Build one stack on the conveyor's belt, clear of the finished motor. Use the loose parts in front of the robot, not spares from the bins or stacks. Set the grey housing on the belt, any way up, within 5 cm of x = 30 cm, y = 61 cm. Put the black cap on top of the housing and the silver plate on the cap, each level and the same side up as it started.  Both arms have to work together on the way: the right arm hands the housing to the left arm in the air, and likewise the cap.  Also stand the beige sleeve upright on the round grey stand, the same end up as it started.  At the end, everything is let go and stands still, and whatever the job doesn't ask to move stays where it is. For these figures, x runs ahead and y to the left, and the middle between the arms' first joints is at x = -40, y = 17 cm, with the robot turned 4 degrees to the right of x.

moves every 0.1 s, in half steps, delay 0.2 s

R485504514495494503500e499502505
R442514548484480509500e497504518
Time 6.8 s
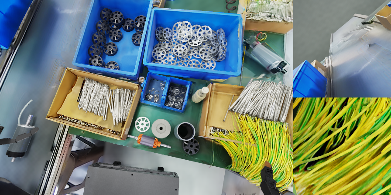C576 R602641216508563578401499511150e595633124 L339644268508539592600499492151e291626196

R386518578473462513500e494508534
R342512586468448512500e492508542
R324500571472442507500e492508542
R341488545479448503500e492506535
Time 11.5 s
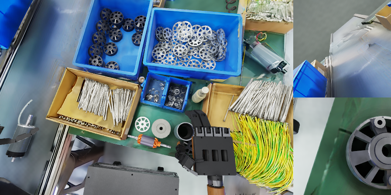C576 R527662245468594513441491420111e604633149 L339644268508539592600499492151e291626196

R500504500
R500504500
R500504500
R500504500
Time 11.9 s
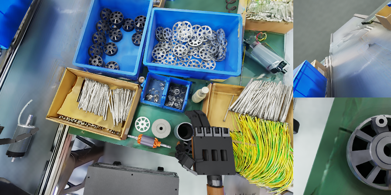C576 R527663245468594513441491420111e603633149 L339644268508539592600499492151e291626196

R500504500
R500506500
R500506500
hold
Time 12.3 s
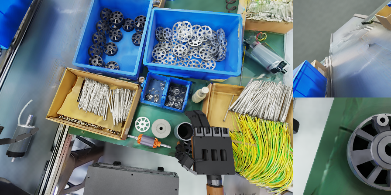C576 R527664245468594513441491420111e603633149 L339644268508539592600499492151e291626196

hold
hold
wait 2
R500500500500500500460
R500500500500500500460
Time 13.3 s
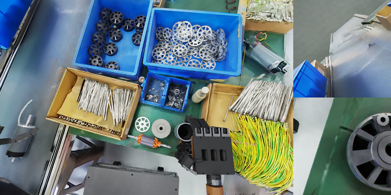C576 R527665245468594513441491420057e603633149 L339644268508539592600499492151e291626196

hold
hold
hold
R500488500
R500476500
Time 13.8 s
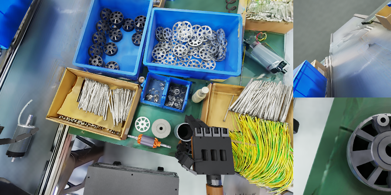C576 R527665245468594513441491420050e603633149 L339644268508539592600499492151e291626196

R500470500
R499470498
R497472499
R498472501
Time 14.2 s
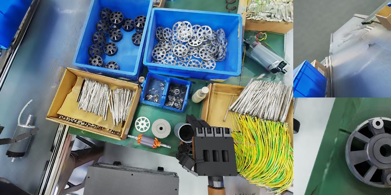C576 R527660245469594513441491420048e603633149 L339644268508539592600499492151e291626196

R500472500
R500480500
R500480500
R500474500
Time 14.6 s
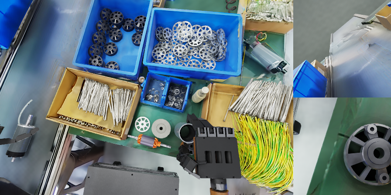C576 R527654245468594513441491420048e603633149 L339644268508539592600499492151e291626196

R498470501
R498470501
R498470501
R500472500
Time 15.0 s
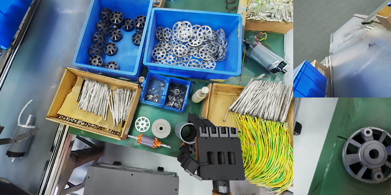C576 R527649245469594513441491420048e603633149 L339644268508539592600499492151e291626196

R500472500
R498478501
R498490501
hold
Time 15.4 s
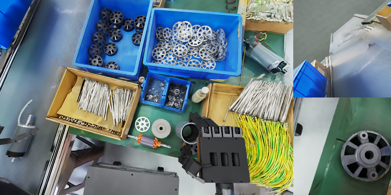C576 R527643245469594513441491420048e602633150 L339644268508539592600499492151e291626196

hold
hold
R498500501494502510500e500500500
R491496505485506537500e498500501
R483486507475512564500e499500503
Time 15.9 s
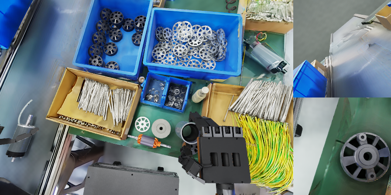C576 R527643245467594512441489420048e601634150 L339644268508539592600499492151e291626196

R483478510471514573500e498502504
R484472509473514569500e499502503
R491478505482510545500e499500503
R497492502495502515500e500500500
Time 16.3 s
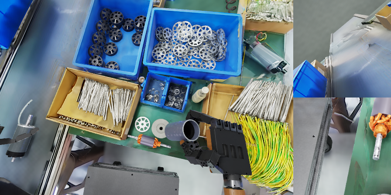C576 R524639246428569501449448431048e601634151 L339644268508539592600499492151e291626196

hold
hold
hold
hold
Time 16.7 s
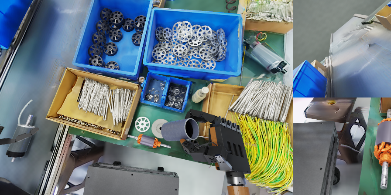C576 R523638247420559500455439435048e601634151 L339644268508539592600499492151e291626196

R493498500498500504500e498500501
R477494500496498514500e496500505
R455486503496494528500e497500506
R439482503492492537500e494500510
R428474503488492547500e490500515
R419464501484490556500e490500518
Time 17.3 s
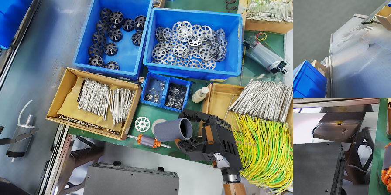C576 R517636247413549497464432436048e600634152 L339644268508539592600499492151e291626196

R422456502481490562500e491500519
R430450504477494564500e489500520
R438446504473494565500e487500521
R447442508471494566500e487498521
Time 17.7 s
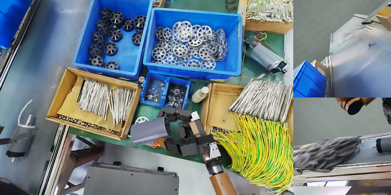C576 R501628247401507487501417444048e598634155 L339644268508539592600499492151e291626196

R459444513470496564500e487498521
R469450514471496557500e488498519
R480458514473496548500e490498518
R487466514475498540500e492498514
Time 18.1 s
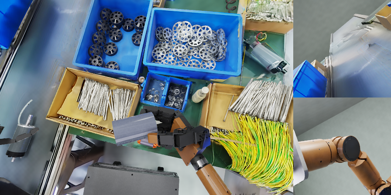C576 R488615250414450489550420466048e595634160 L339644268508539592600499492151e291626196

R494476513480500530500e493498511
R495484507490500518500e497500506
R497496502e499500503
hold
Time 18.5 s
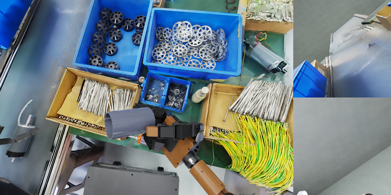C576 R486608253431428499571433479048e594633163 L339644268508539592600499492151e291626196

hold
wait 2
L510500501498498497500e507504500
L541502506494496485500e523514500
L582500513489492469500e547524501
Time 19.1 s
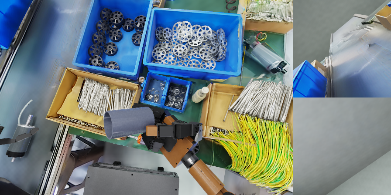C576 R486608253432427499572434480048e593633163 L340644268508539592600499492151e292626196

L620492515481488456500e571532502
L657480515473490446500e595534507
L685462512468494442500e611530512
L713438503463498436500e627522511
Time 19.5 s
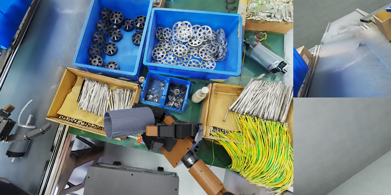C576 R486608253432427499572434480048e593633163 L360643271512547587596472501151e304631197

L727412488458504436500e636512511
L730390470456512440500e639498511
L722372451457520446500e634484512
L704364436459526454500e623474509
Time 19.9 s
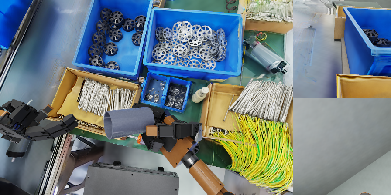C576 R486608253432427499572434480048e593633163 L406628270537560570574435517151e330635199

L674366426464528463500e608468506
L639380425471526471500e589468501
L600406437481522479500e564474499
L556444458489514490500e537482499
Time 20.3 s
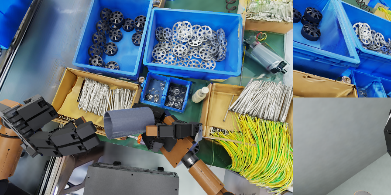C576 R486608253432427499572434480048e593633163 L447601256567561542555421527151e354630200

L520480483496504498500e513494499
L503496498
hold
hold
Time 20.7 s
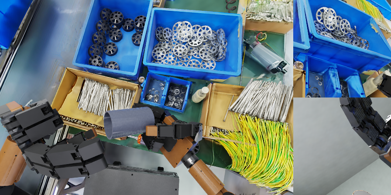C576 R486608253432427499572434480048e593633163 L457591249574559532551419529151e362627200

hold
R483488494e487500505
R447462480e451502515
R425438467e426502520
R439446471e437498516
R473474486e472498507
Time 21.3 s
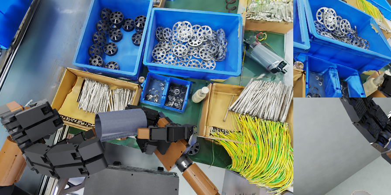C576 R480605251432427500571433480048e589634165 L457591249574559532551419529151e362627200

R495494496
hold
hold
hold
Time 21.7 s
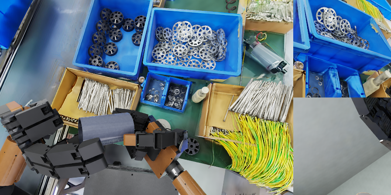C576 R473598247432427499572434480048e581633167 L457591249574559532551419529151e362627200

L500500500500500500460
L500500500500500500460
L500500500500500500460
L500500500500500500460
L500500500500500500472
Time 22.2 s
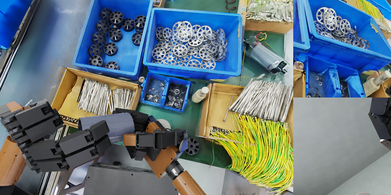C576 R473598247432427499572434480048e581633167 L457591249574559532551419529092e362627200

L500500500500500500474
L500500500500500500486
L500500500500500500494
hold
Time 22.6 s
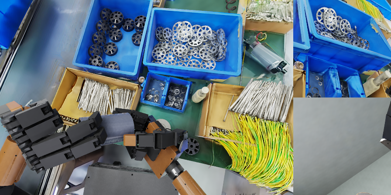C576 R473598247432427499572434480048e581633167 L457591249574559532551419529052e362627200

hold
hold
L500500500500500500507
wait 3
R500500500500500500540
R500500500500500500540
R500500500500500500540
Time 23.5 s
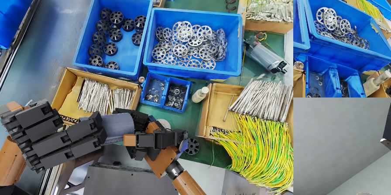C576 R473598247432427499572434480060e581633167 L457591249574559532551419529050e362627200

R500500500500500500527
R500500500500500500509
hold
hold
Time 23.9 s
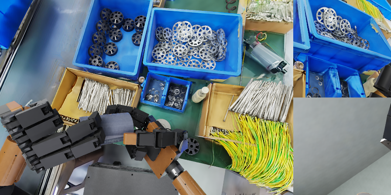C576 R473598247432427499572434480113e581633167 L457591249574559532551419529048e362627200

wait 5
L487488514503496498500e496500505
L457456549512484493500e486500515
L417416583523468489500e476502526
L382382595532458488500e464502533
L362362581539454487500e458500539
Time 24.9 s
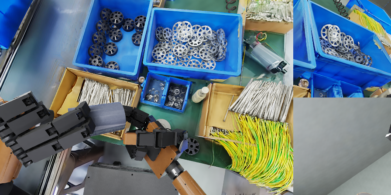C576 R473598247432427499572434480113e581633167 L450584257573553543546415527048e359627203

L359356552543456486500e456498540
L374368523541462490500e458496536
L405396500534470494500e466494529
L445438493521482497500e480496517
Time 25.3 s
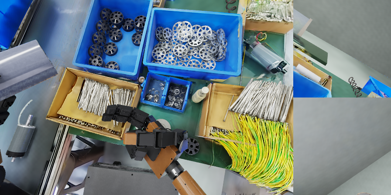C576 R473598247432427499572434480113e581633167 L421554271558529576530406514047e351627210

L479478496508494498500e491500505
L496496500
hold
hold
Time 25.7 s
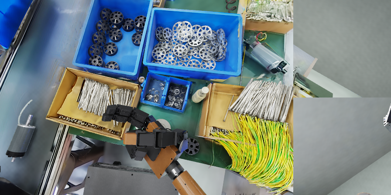C576 R473598247432427499572434480113e581633167 L411543271549517585526404504047e347626213

hold
L501506509497498502500e498500501
L500528532488494507500e496502500
L499558561478488513500e495504499
L490588587464484518500e492504498
L478614605454478520500e487506498
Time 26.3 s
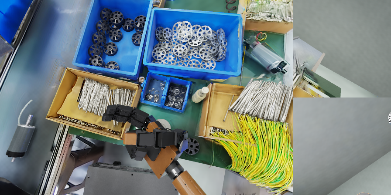C576 R473598247432427499572434480113e581633167 L412548276546525585530405512047e346627213

L464636616448474521500e484506496
L446656617440470521500e482506497
L424670612437464519500e482508497
L406680601435462515500e481508495
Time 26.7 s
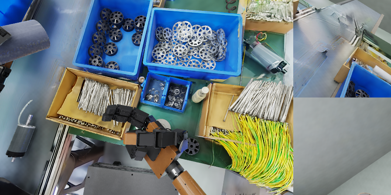C576 R473598247432427499572434480113e581633167 L406575299525562575538423551047e344628213

L390682585434458511500e479506496
L382676567436456510500e479506496
L377668547442456508500e480504498
L377652531449456504500e481506495
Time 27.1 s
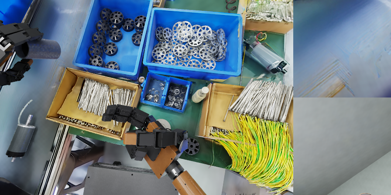C576 R473598247432427499572434480113e581633167 L385614319500593538522463590047e340629212

L385636517455460503500e484504496
L396614505463464503500e485504497
L416588498470470501500e489504497
L437564495480478502500e492502498
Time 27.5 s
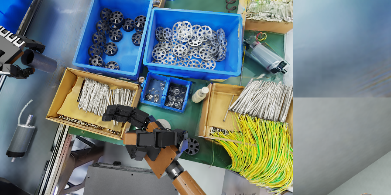C576 R473598247432427499572434480113e581633167 L359646325491600499492500600047e336630211

L463536496489488502500e494502497
L487512498e497500499
hold
hold
